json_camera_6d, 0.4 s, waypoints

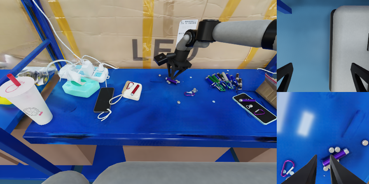R 154 -73 626, -17 73 66, -34 -67 65, 19. L -217 579 604, 2 47 88, 100 0 -2, 89. Base. Camera 459, -1 -70 -71
{"right": {"position": [0.154, -0.073, 0.626], "rotation": [-0.924, 0.118, -0.363, -0.343, -0.674, 0.655], "gripper": 0.019}, "left": {"position": [-0.217, 0.579, 0.604], "rotation": [0.006, -0.882, 0.470, 1.000, -0.005, -0.021], "gripper": 0.089}, "base": [0.000, 0.000, 0.000]}

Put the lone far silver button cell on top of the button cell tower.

{"right": {"position": [0.125, -0.121, 0.682], "rotation": [-0.982, -0.134, -0.132, 0.004, -0.719, 0.695], "gripper": 0.020}, "left": {"position": [-0.217, 0.579, 0.604], "rotation": [0.006, -0.882, 0.470, 1.000, -0.005, -0.021], "gripper": 0.089}, "base": [0.000, 0.000, 0.000]}
